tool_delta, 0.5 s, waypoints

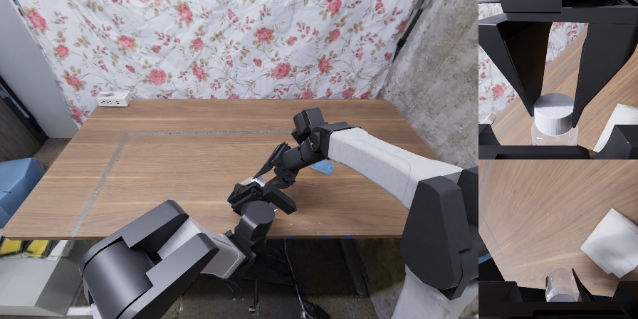R 62 490 381, -61 76 23, 64 64 -43, 32. L 14 545 388, 5 14 99, 72 68 -13, 42. Camera 627, 1 73 69, 100 -1 0

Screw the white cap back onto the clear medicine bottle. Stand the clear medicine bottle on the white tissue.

R500500500500500501515 L495501500501497501458
